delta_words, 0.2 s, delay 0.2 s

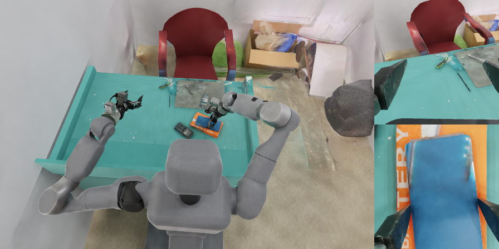R 165 1185 715, -29 95 11, 34 0 94, 80. L -262 917 736, 32 28 91, 94 2 -33, 88. Camera 1212, 2 86 51, 100 -2 0

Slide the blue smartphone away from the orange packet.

R right 18 up 18 near 4 cw 8 close 16
